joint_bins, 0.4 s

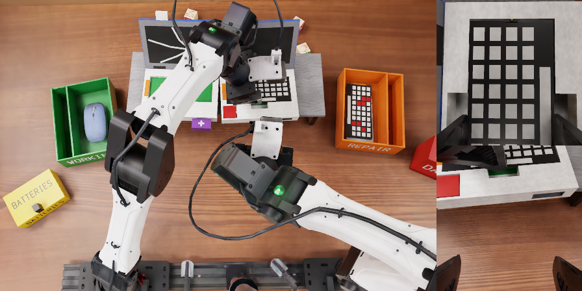R joints 55 80 53 -38 38 51, 260 -57 155, 69 -7 -72, -9 -100 1, 70. L joints -29 132 119 -61 23 56, 418 -54 121, 3 -48 -88, -100 -2 -3, 64. Camera 24 27 902, 31 1 -95, -2 -100 -2

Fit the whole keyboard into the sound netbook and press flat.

128 128 128 128 128 128 190 129 124 124 130 129 127 212
